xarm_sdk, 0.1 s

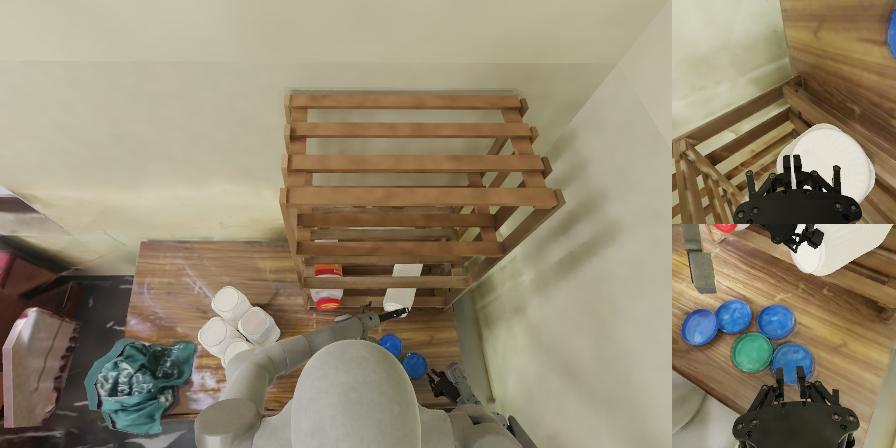R 162 -293 170, 61 42 -67, 57 -82 0, 15. L 378 -216 167, 35 -82 -46, 12 52 -84, 3. Camera 43 40 1412, 49 -1 -87, -1 -100 1
right.set_servo_cartesian([162.0, -293.4, 170.2, -179.9, -47.9, 34.5])
right.set_gripper_position(185)
left.set_servo_cartesian([377.7, -215.5, 167.2, -118.4, 16.5, -165.8])
left.set_gripper_position(41)

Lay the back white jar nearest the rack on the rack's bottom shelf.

right.set_servo_cartesian([162.1, -293.2, 170.2, -179.9, -48.0, 34.4])
left.set_servo_cartesian([378.7, -220.6, 155.3, -118.5, 18.6, -166.9])
left.set_gripper_position(0)
